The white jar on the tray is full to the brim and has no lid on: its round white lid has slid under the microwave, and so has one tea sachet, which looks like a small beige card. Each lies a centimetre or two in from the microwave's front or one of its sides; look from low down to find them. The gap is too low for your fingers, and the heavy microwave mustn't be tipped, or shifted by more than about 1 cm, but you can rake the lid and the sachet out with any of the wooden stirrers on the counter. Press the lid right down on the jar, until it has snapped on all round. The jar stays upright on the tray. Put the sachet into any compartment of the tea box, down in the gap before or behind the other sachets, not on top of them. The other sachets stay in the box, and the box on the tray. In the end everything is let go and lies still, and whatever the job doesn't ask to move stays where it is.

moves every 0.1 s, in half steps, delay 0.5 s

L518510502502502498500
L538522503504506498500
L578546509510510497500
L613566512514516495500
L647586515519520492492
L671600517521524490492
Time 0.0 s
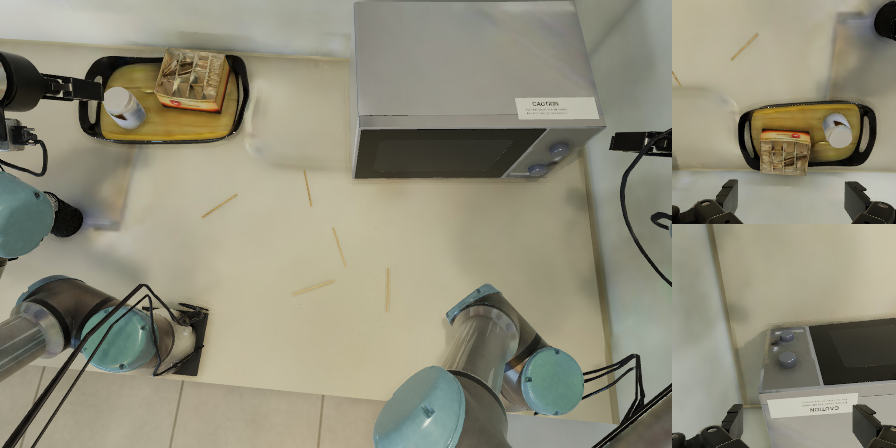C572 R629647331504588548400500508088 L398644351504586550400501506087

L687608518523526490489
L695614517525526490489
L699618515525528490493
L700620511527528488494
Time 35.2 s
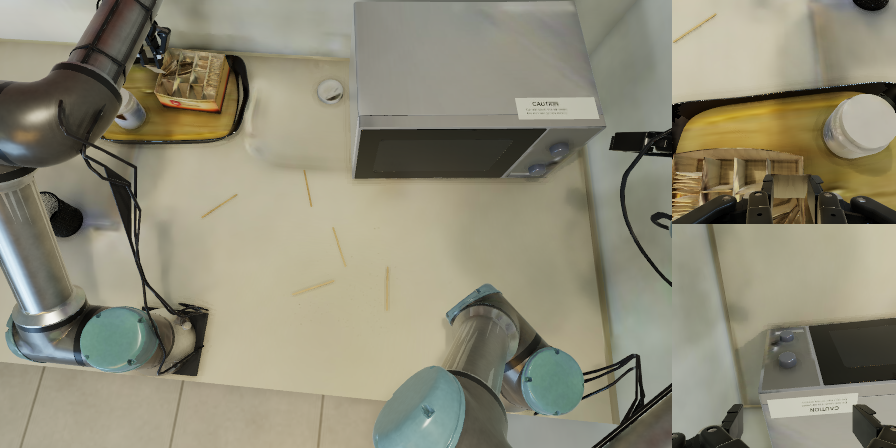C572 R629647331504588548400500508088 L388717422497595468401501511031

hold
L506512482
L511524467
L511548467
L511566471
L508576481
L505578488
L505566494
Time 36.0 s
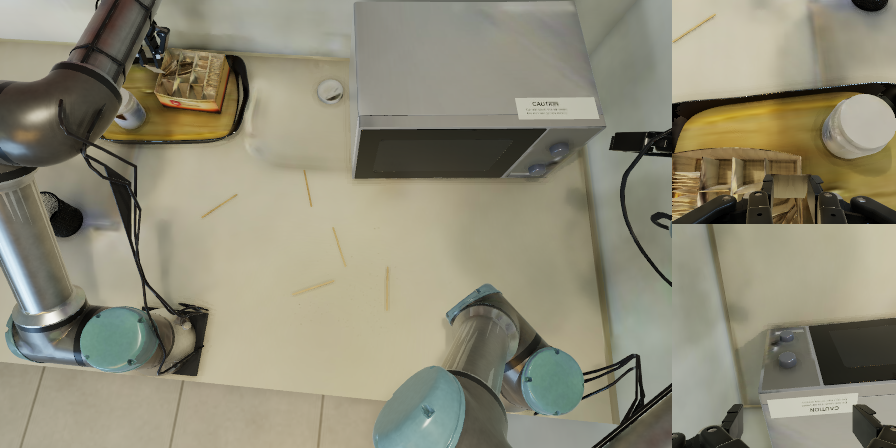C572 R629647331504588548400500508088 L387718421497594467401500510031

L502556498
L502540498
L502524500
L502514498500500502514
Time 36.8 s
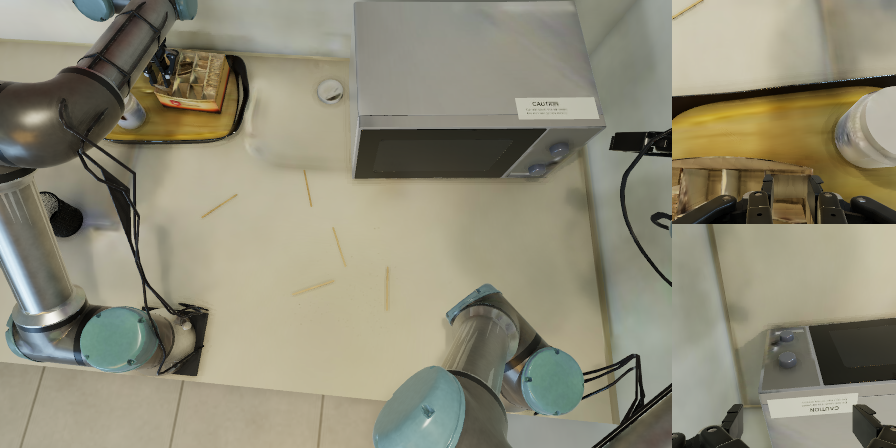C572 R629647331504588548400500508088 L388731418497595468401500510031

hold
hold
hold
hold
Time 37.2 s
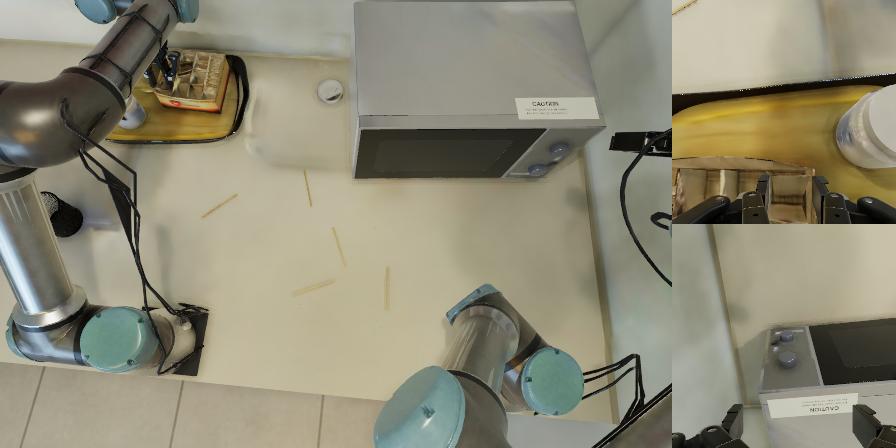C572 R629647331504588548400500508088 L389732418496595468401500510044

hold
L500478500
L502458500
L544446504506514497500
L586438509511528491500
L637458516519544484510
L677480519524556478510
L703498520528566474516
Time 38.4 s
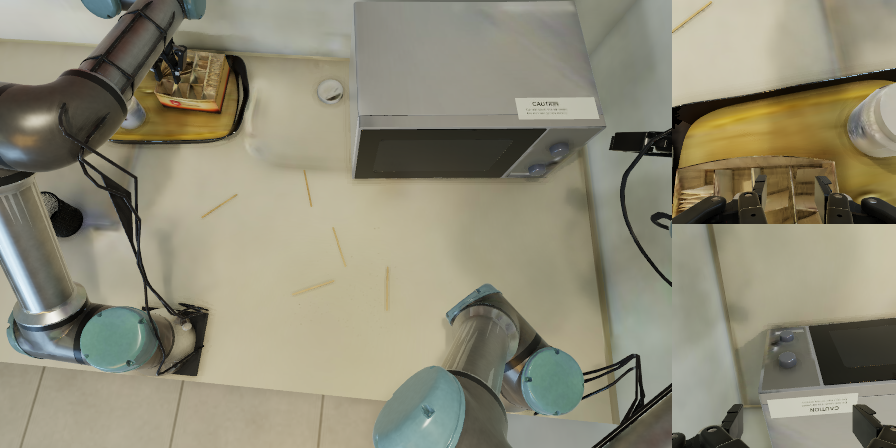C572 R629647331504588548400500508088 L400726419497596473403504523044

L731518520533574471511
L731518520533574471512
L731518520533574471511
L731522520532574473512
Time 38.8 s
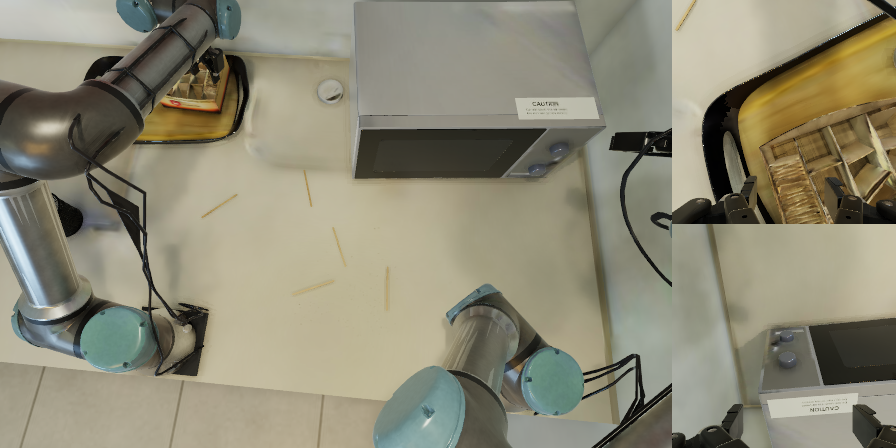C572 R629647331504588548400500508088 L426727422502599485414510551059

L731522518532576473512
L721530517530572475510
L713536518528568474510
L673554517522552480505
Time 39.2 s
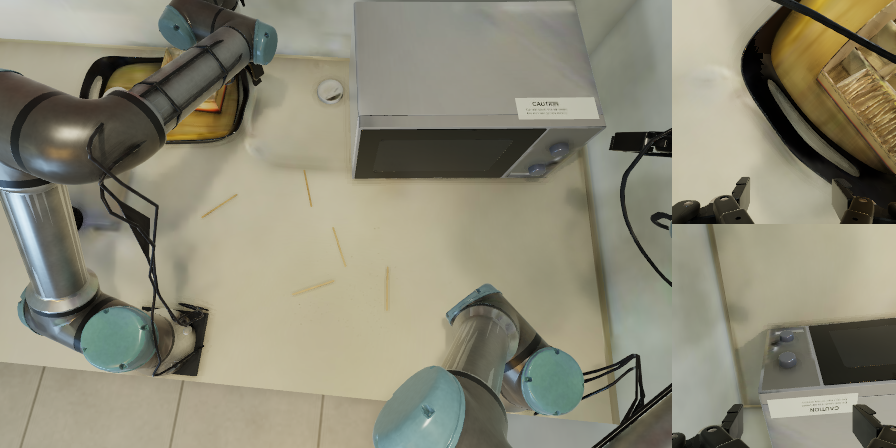C572 R629647331504588548400500508088 L454729424512599497435510575070

L635572514515536485505
L589572510509522491500
L558566507506512497500
L534548505502506498500
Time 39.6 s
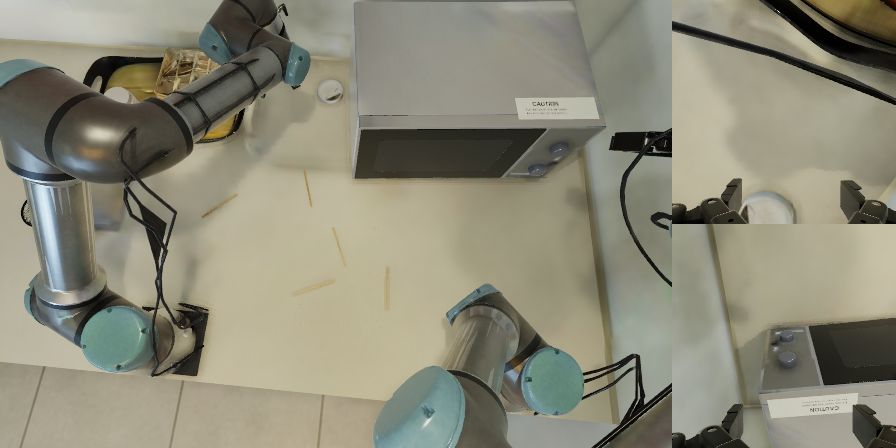C572 R629647331504588548400500508088 L481732427523597504462505592082

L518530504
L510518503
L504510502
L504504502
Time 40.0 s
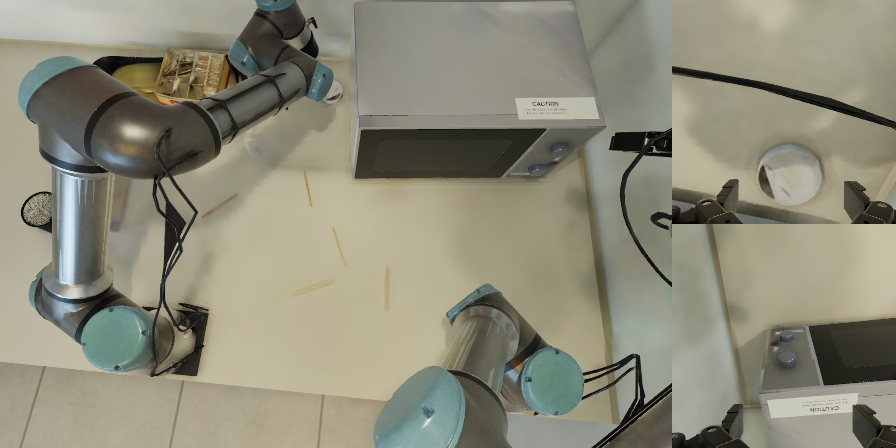C572 R629647331504588548400500508088 L496740428530595506476501597087

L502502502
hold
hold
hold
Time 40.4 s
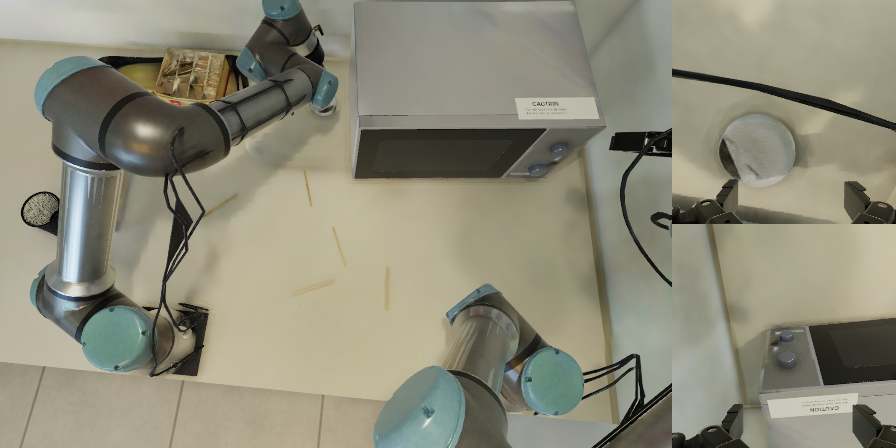C572 R629647331504588548400500508088 L498744428530595506478501597087

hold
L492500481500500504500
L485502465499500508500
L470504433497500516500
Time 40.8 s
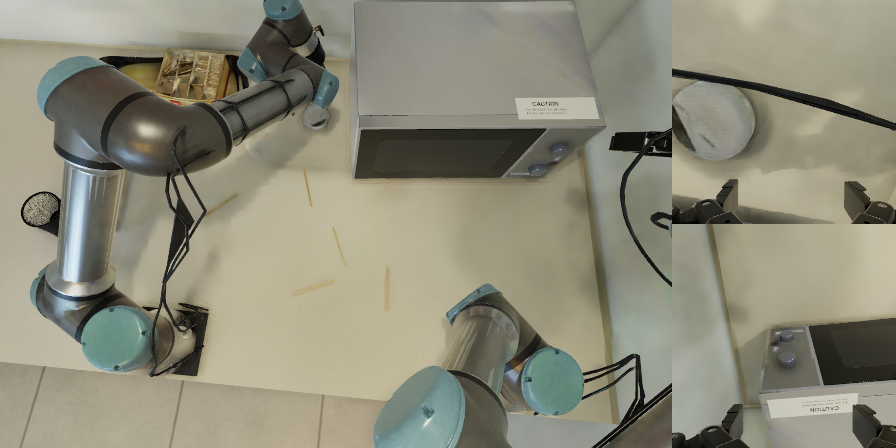C572 R629647331504588548400500508088 L498744429530595506478501597087

L460502408496498522500
L455502398496498524500
L453504394496498526500
L460502410496500522500
L466502427496500518500
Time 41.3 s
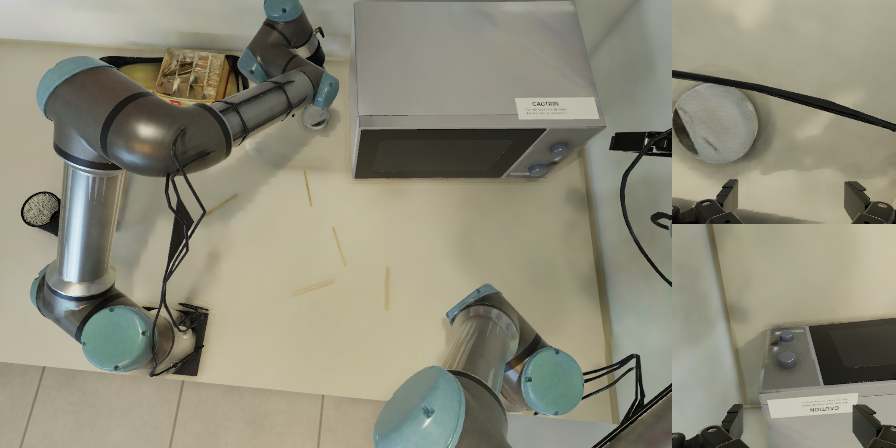C572 R629647331504588548400500508088 L497745426528596506478501598087

L478500452497500512500
L486498471499500506500
L491498483
L495496492
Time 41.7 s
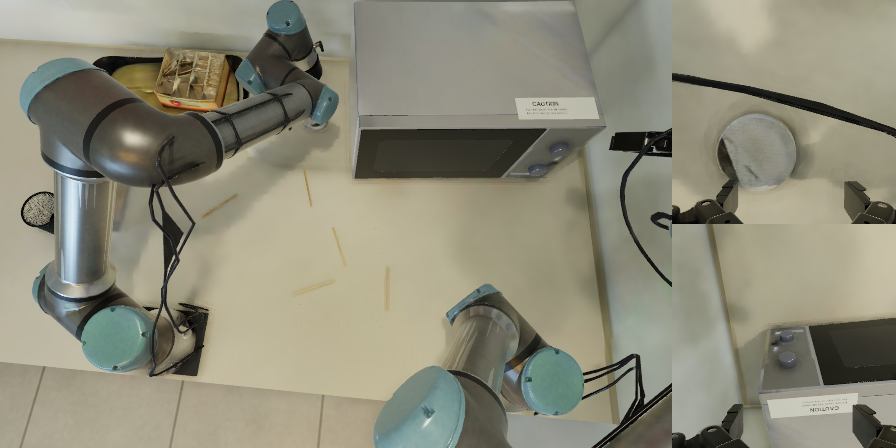C572 R629647331504588548400500508088 L492745414518598504477500597087

L498496496
L498496498
hold
hold
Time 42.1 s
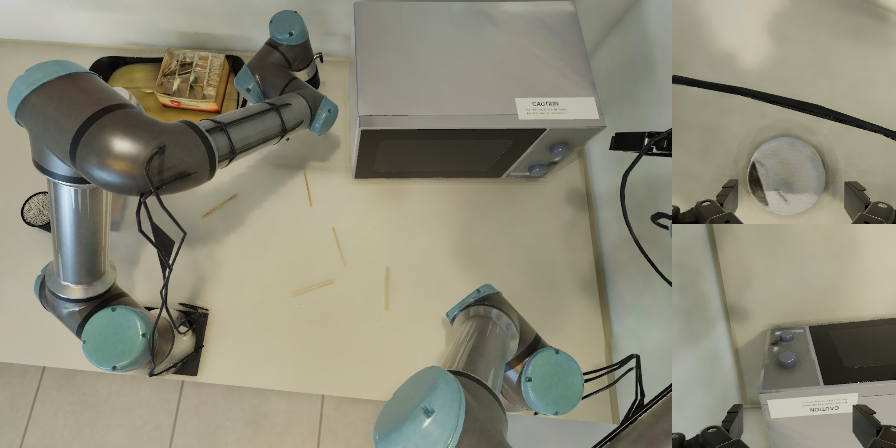C572 R629647331504588548400500508088 L490746409514599503477500597087

hold
hold
hold
hold
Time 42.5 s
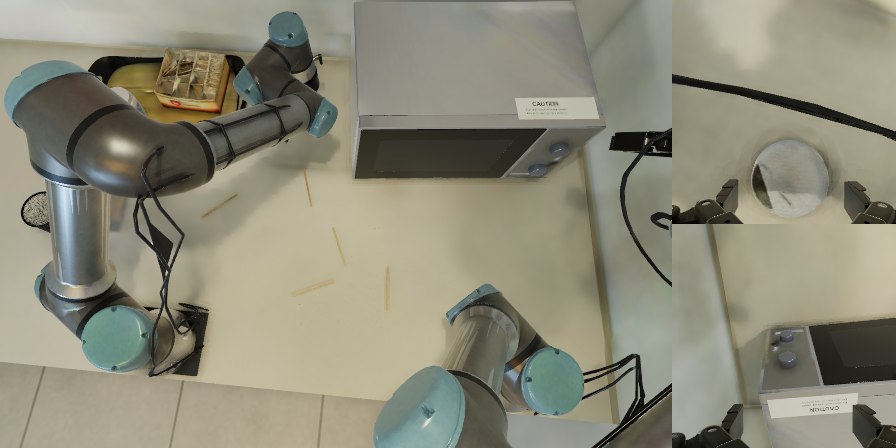C572 R629647331504588548400500508088 L489745408514599503477500597087

L502512502
L504524502
L506540503
L508554501
L508552501
L506548499
L504536498498500502473
L502524498498500502473
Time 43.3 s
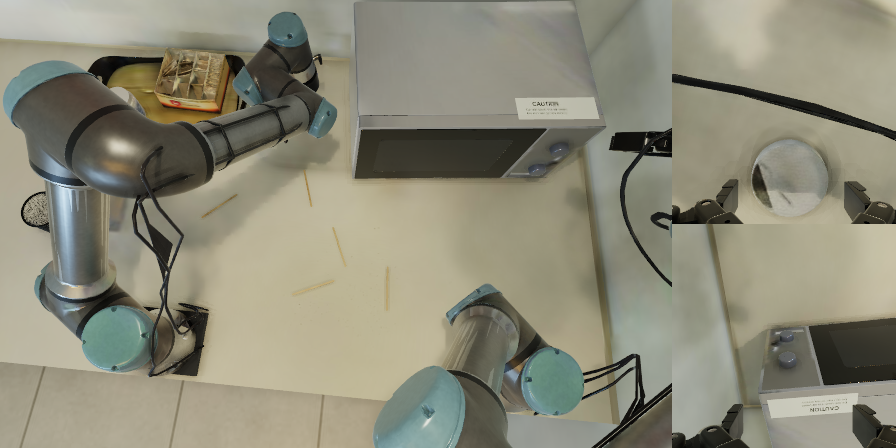C572 R629647331504588548400500508088 L490746408514599504477500597087

L500516498498500502473
L502510500
L498502498498500500485
L498502498500500500485
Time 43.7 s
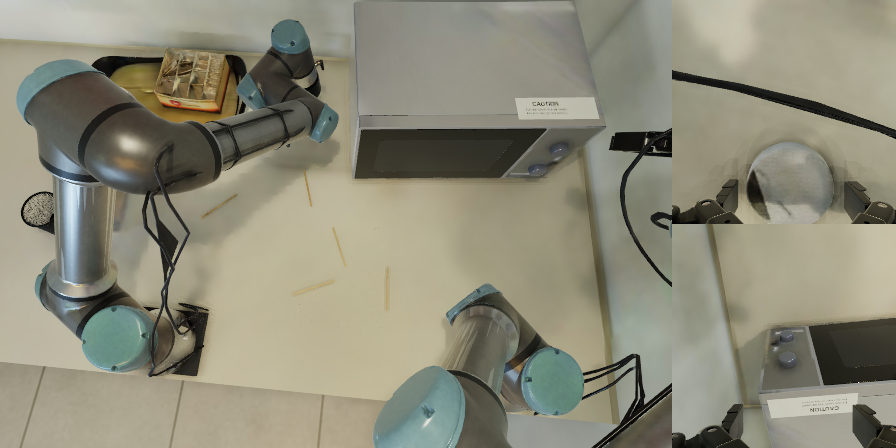C572 R629647331504588548400500508088 L491752408514599504477500597087

L492484499500500500485
L488466499
L464428501500496500490
L444394503500492500490
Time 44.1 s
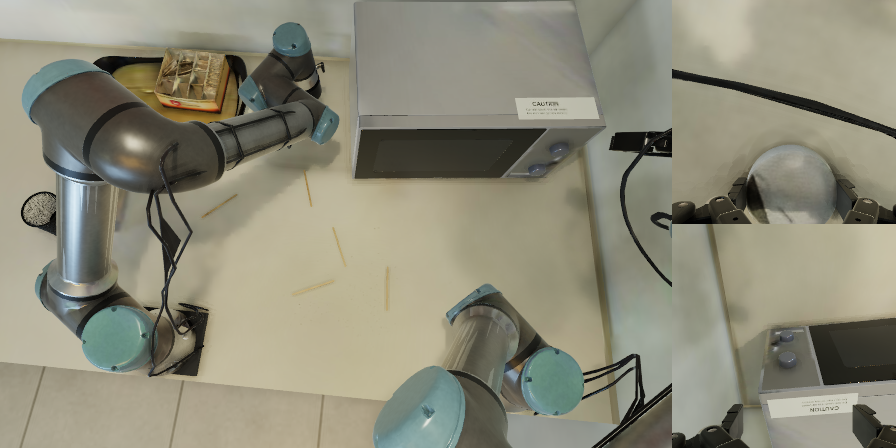C572 R629647331504588548400500508088 L491753408514599503477500597074

L401384505498478500490
L365384508498466500490
L333396510498454500490
L310410512500444500490
L298420513500438502490
L290428512500434502490
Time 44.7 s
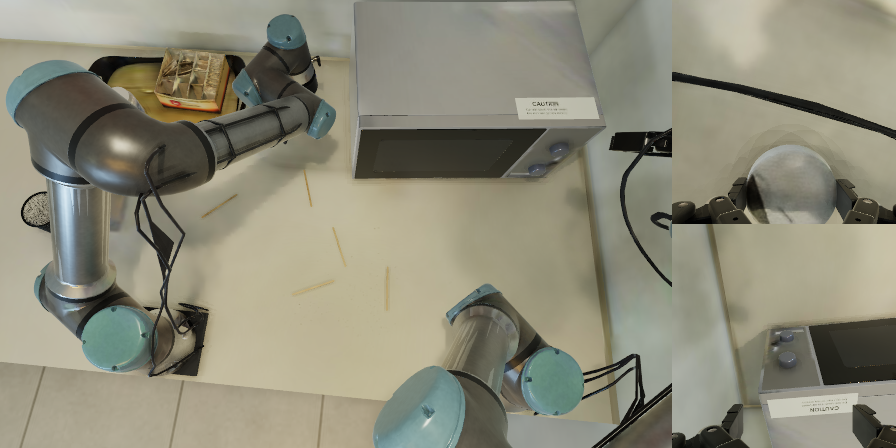C572 R629647331504588548400500508088 L486744409514599504475500597074

L286436512500432500490
L284442511500432500490
L282450511500432500490
L280458511500432500490
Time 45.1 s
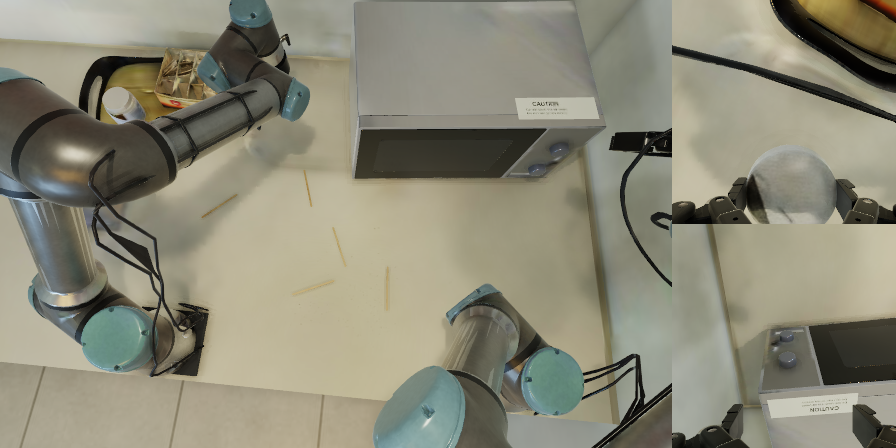C572 R629647331504588548400500508088 L466731410513599506457500590074

L278468511500430500490
L276476511500430500490
L276486511500428500490
L276492511498428500490
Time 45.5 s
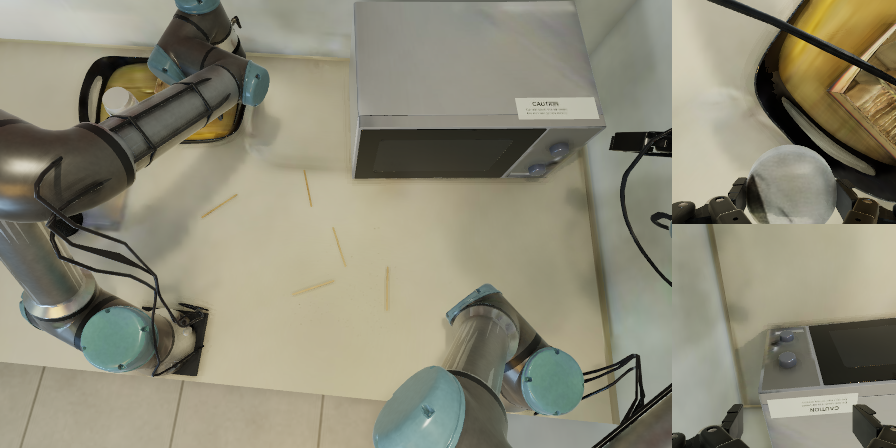C572 R629647331504588548400500508088 L441723412511599509433500575074

L284498509498432500490
L294498510500434500490
L319504508500444500490
L343504508500450500490
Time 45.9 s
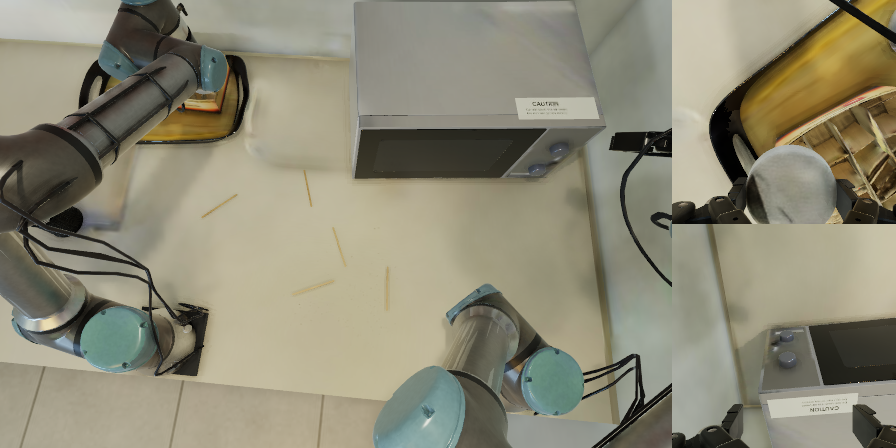C572 R629647331504588548400500508088 L414720414508599512415500552074

L379504508500462500490
L407504506498470500490
L440504503498482500490
L464504501498488500490
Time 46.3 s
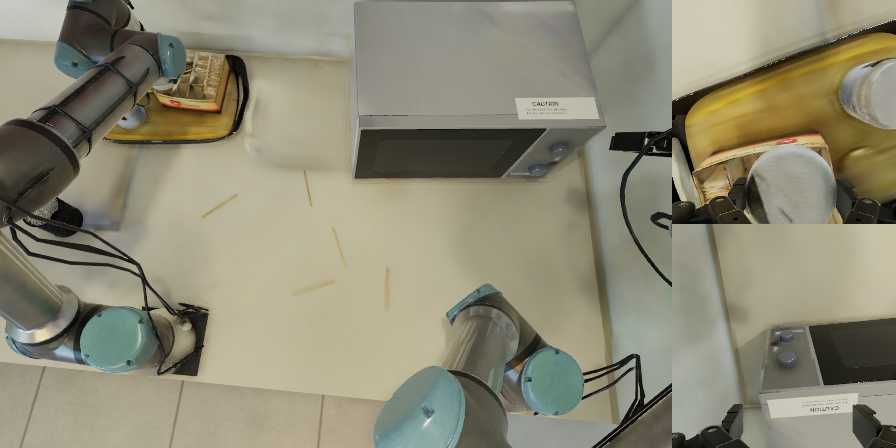C572 R629647331504588548400500508088 L389719415504599514404500526074

L480504500
L490504501
L494504499
L496504500
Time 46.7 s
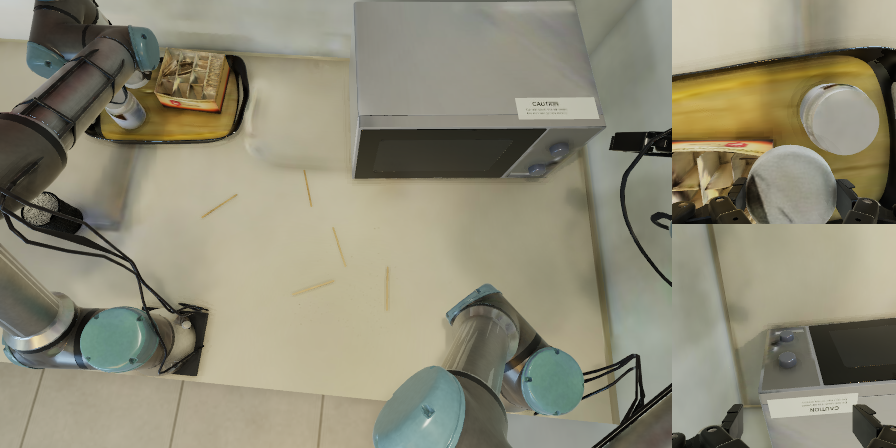C572 R629647331504588548400500508088 L375719416502599514401500511074

hold
hold
hold
hold
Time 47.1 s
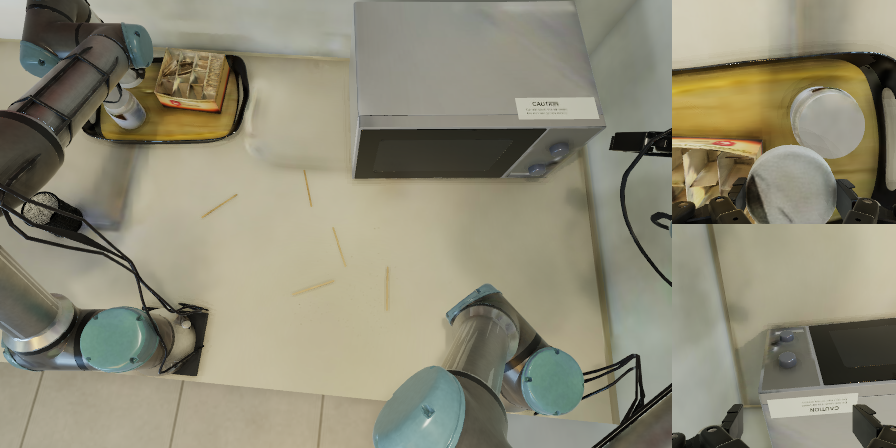C572 R629647331504588548400500508088 L373719416502599514400500509074

hold
hold
L487502489
L472506475
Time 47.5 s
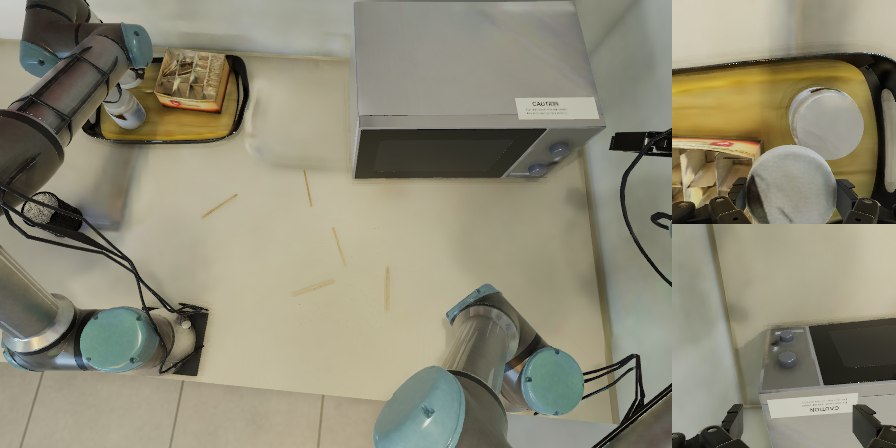C572 R629647331504588548400500508088 L372720416501599513400500508074

L448514453
L429520436
L433530440
L444540449
L463542465
L478540478
L489536489
L495534494
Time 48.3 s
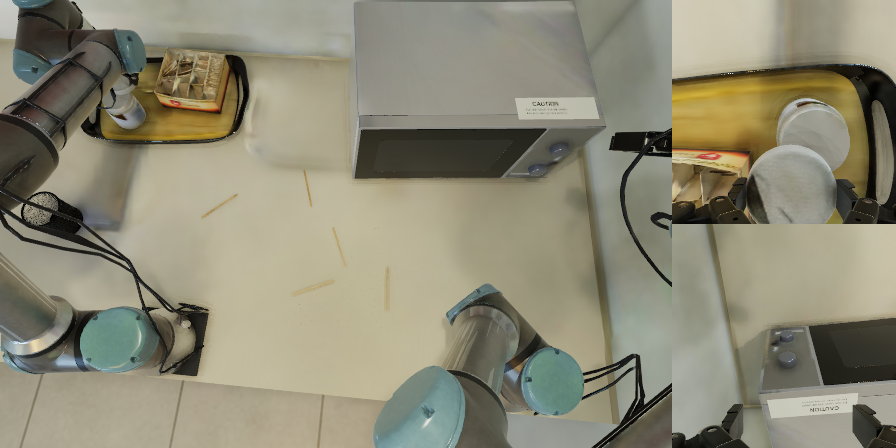C572 R629647331504588548400500508088 L366722411501599513400500508074

L498530498
L500526498
L500520498
L500516498
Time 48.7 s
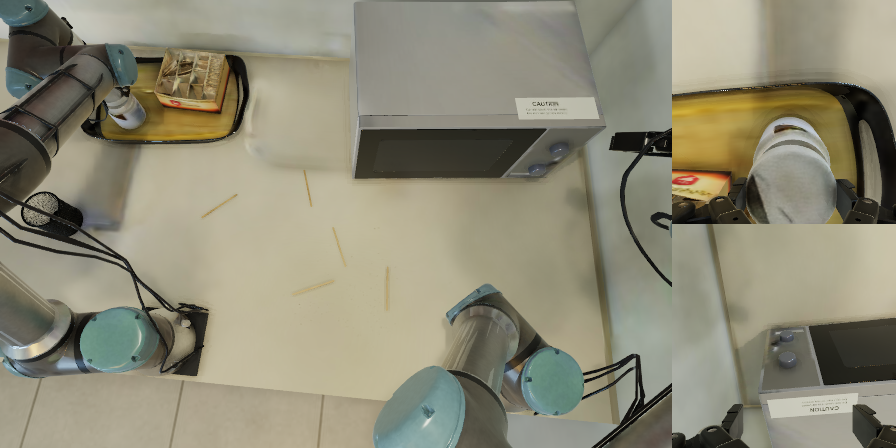C572 R629647331504588548400500508088 L361726407501599514400500508074

L500514498
L500514498
L500512498
L500508498
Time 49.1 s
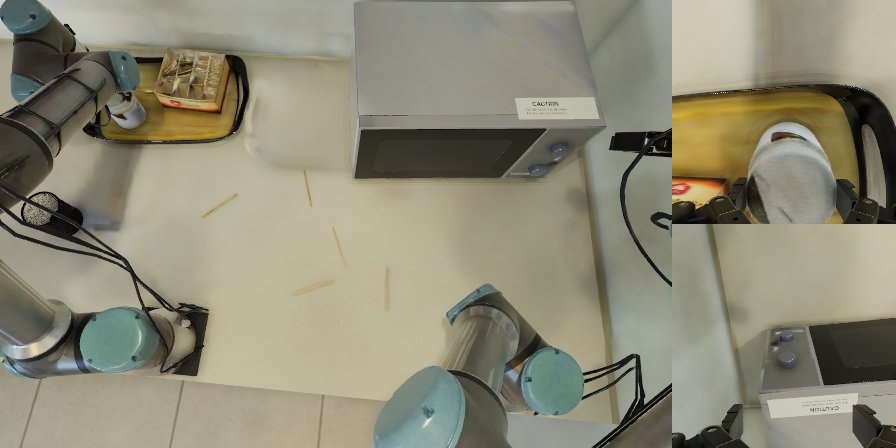C572 R629647331504588548400500508088 L361730406501599514400500508074

L500506498
L502504498
L502504498
L502504498
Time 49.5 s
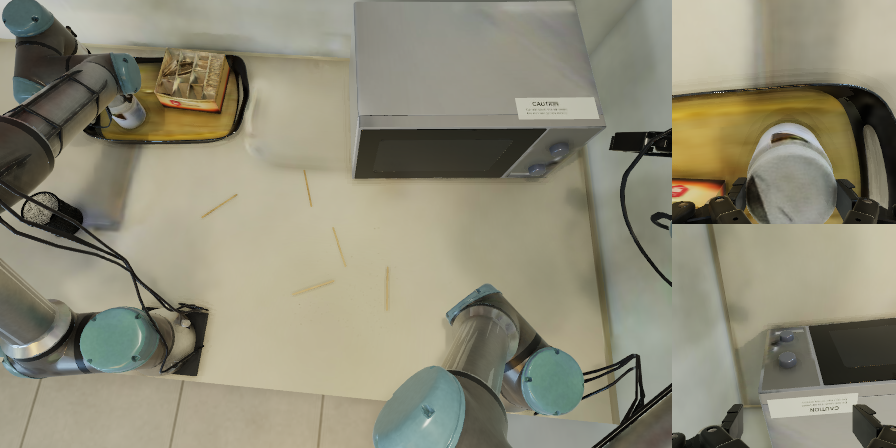C572 R629647331504588548400500508088 L361731406501599514400500508074

L502504498
L500504498
L500504498
hold
L500502498
L502502498
L502502498
L502500498
L502498498
L500496498
L500494498
L500494498
L500494498
L502494500
L502494500
L502494500
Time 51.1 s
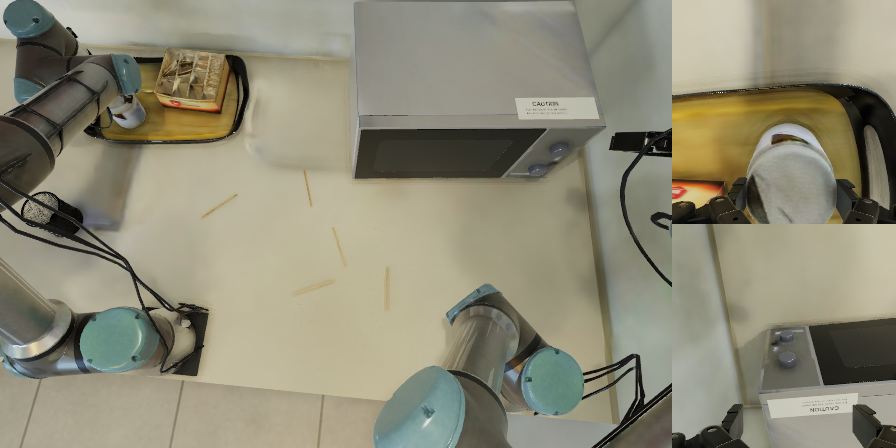C572 R629647331504588548400500508088 L361731406501599514400500508074

L502494502
L500496502
hold
hold
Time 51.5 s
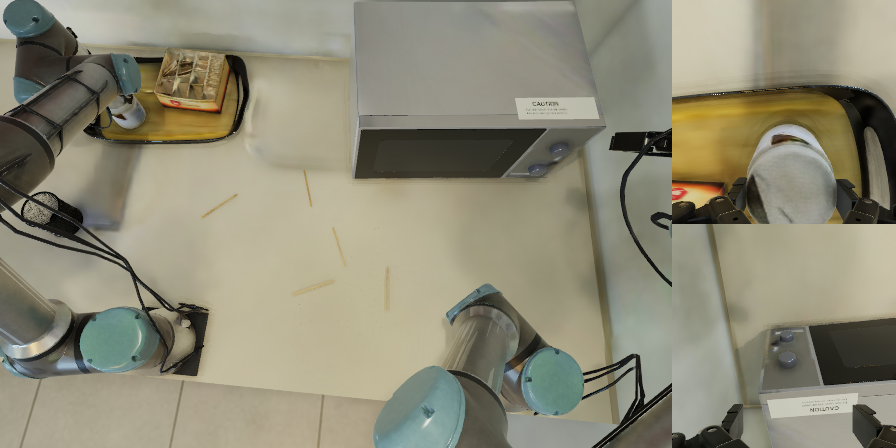C572 R629647331504588548400500508088 L361731406501599513400500508074

hold
hold
L500504500
L500506500
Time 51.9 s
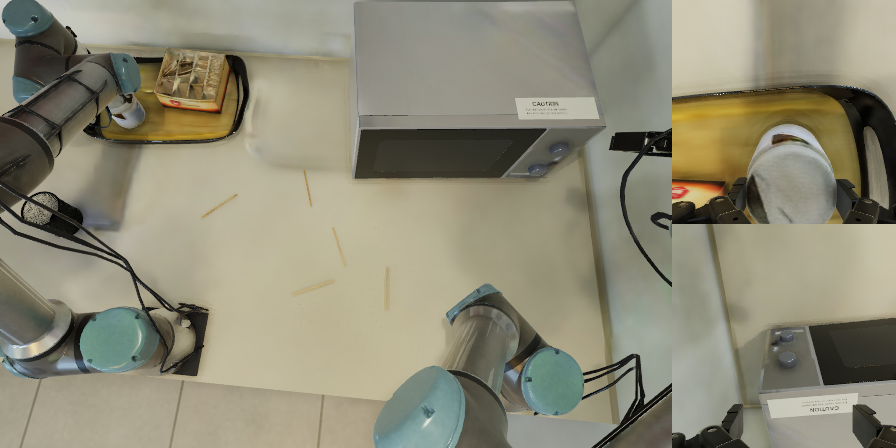C572 R629647331504588548400500508088 L361730406501599514400500508074

L500508500
L500510500
L500510498
L500510498
L500508498500500500514
L500506498500500500513
L500506498500500500513
L500504500500500500513
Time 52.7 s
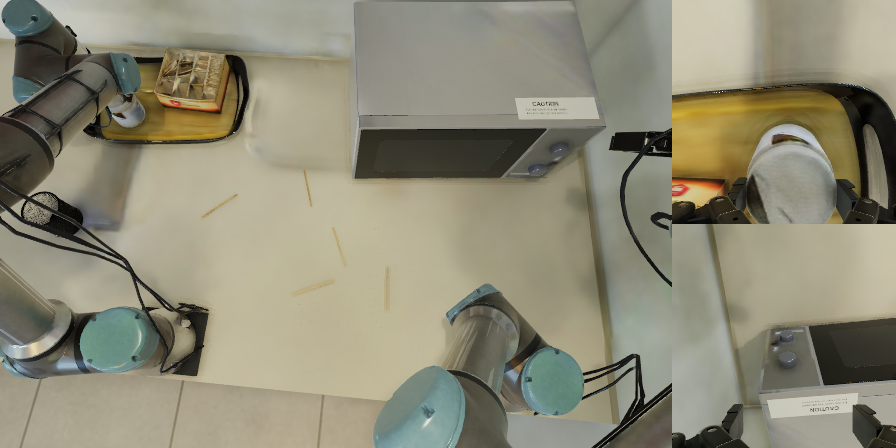C572 R629647331504588548400500508088 L361731407501599514400500508074

L500502500500500500505
hold
hold
L500478500
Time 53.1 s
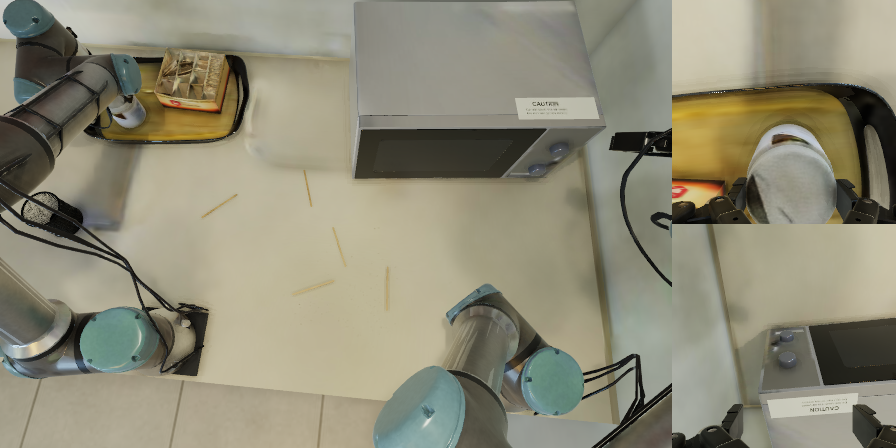C572 R629647331504588548400500508088 L361731407501599514400500508082

L500456500
L521424516
L541394536
L560394551
L573402563
L567422558
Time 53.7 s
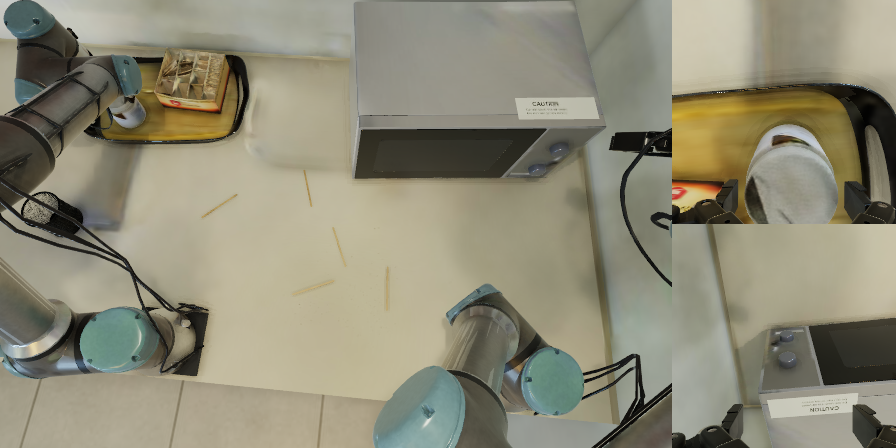C572 R629647331504588548400500508088 L361731406501599514400500508087

L558440549
L539460534
L524476520
L513488511
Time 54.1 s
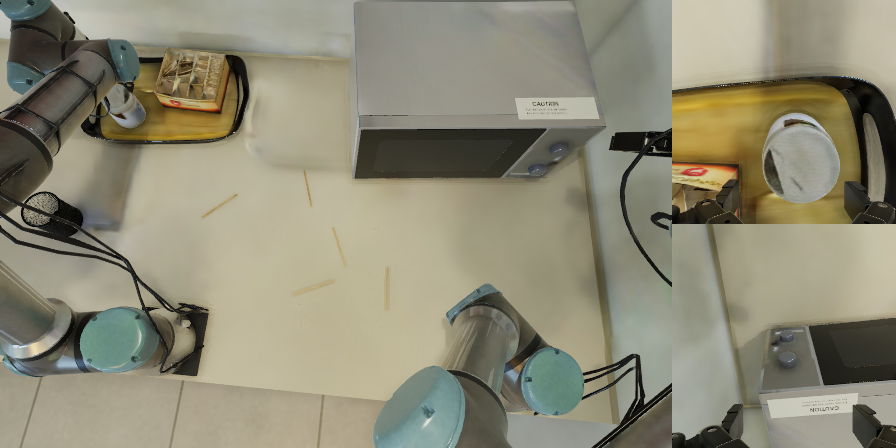C572 R629647331504588548400500508088 L366720411502599514400500509087

L505492506
L502496502
hold
hold
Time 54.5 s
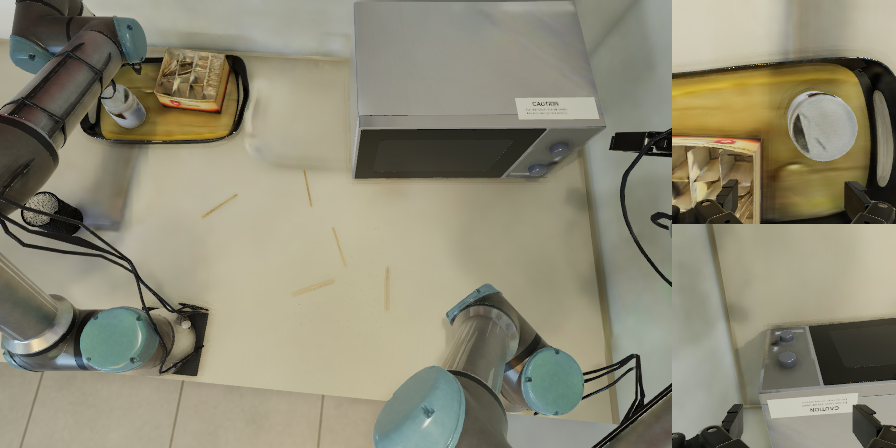C572 R629647331504588548400500508088 L373714416502599514400500509087

hold
hold
hold
hold
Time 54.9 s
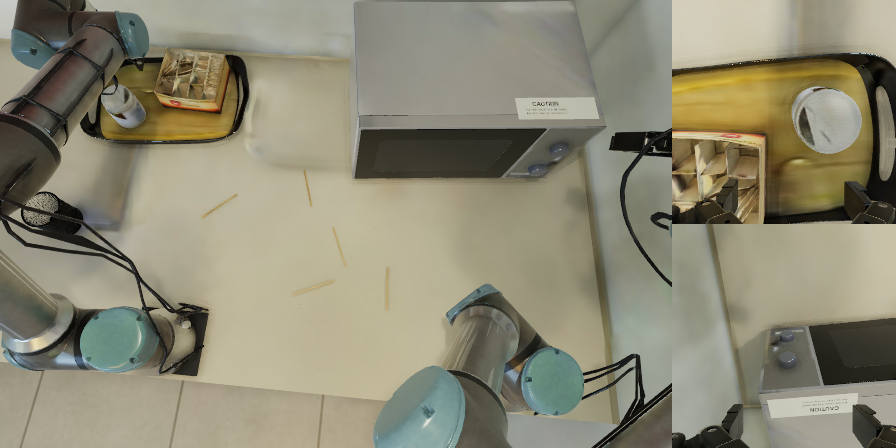C572 R629647331504588548400500508088 L374713417501599514400500508087

hold
hold
hold
hold
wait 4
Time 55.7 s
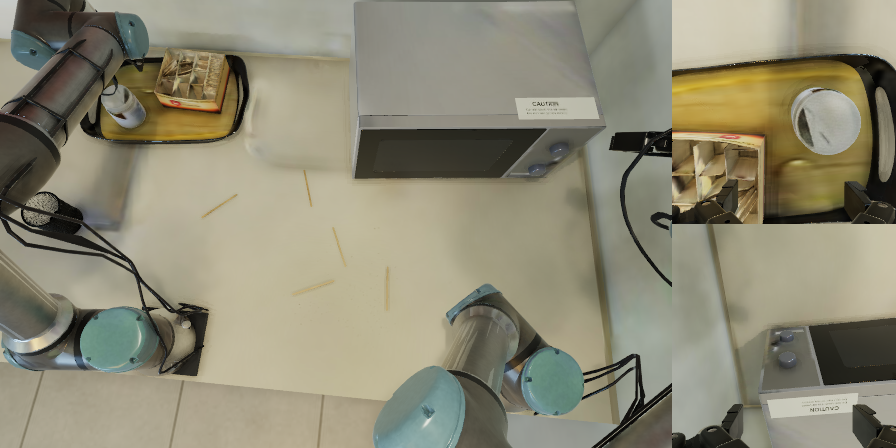C572 R629647331504588548400500508088 L373713417501599514400500508087

hold
hold
hold
hold
